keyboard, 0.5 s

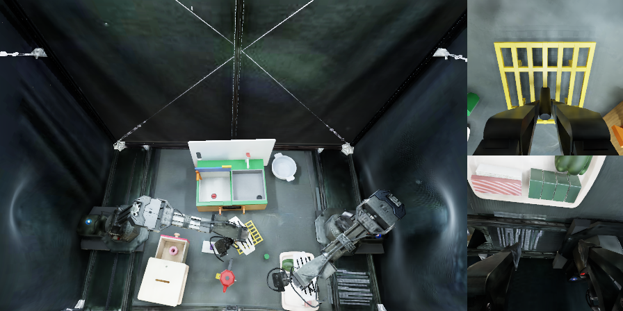R 304 1079 34, 36 93 8, -16 -2 99, 64. L 79 1186 190, 20 98 10, -51 1 86, 11. Camera 1239, 2 90 44, 100 -2 0

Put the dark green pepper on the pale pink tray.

R> d1 w1 L> z16
